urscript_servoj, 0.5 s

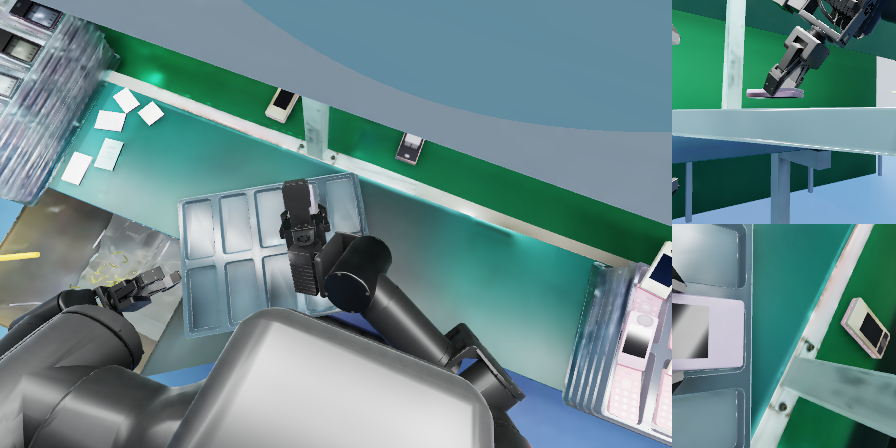R joints -18 -5 62 -101 -60 49 -59, 327 162 65, 55 32 -77, 50 -86 0, 53. L joints 43 39 6 -62 -99 -32 85, 98 392 19, 78 -63 0, 0 0 -100, 84. Camera 162 23 850, 20 8 -98, 36 -93 0
servoj([-0.3137, -0.0828, 1.0847, -1.7625, -1.0548, 0.8610, -1.0364]) # right
rq_move(129) # right
servoj([0.7582, 0.6761, 0.1077, -1.0743, -1.7210, -0.5614, 1.4893]) # left
rq_move(53) # left

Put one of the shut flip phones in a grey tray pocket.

servoj([-0.3342, -0.0791, 1.1077, -1.6738, -1.0017, 0.8156, -0.9533]) # right
rq_move(226) # right
rq_move(51) # left
